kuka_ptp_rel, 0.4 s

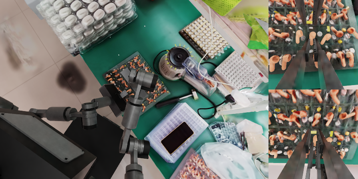R joints 137 -115 -94 -64 -16 111 37, 488 -100 41, 5 -1 -100, -37 -93 -1, 13. L joints -82 -125 155 -81 41 79 -36, 447 -87 27, 49 -27 -83, -41 -91 5, 8. Torso joints 595. Base. Camera 326 -195 903, 19 12 -98, 53 -85 0

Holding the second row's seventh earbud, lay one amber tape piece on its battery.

R: PTP_REL {A1 -1.33, A2 0.39, A3 -0.28, A4 -0.14, A5 0.00, A6 -1.11, A7 0.00}
R: GRIP(9.7)
L: GRIP(5.6)
